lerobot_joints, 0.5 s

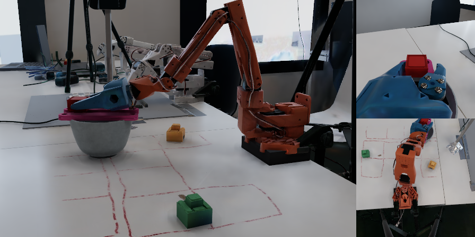R joints 16 16 37 -38 -91, 306 -105 91, 92 -30 -24, -32 -95 -2, 46. Camera 348 574 233, -30 -92 -25, -95 31 0
{"j1.pos": 16.2, "j2.pos": 16.1, "j3.pos": 37.2, "j4.pos": -38.2, "j5.pos": -90.8, "grip.pos": 40}

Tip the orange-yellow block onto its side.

{"j1.pos": 16.6, "j2.pos": -10.5, "j3.pos": 50.8, "j4.pos": -22.6, "j5.pos": -90.3, "grip.pos": 41}
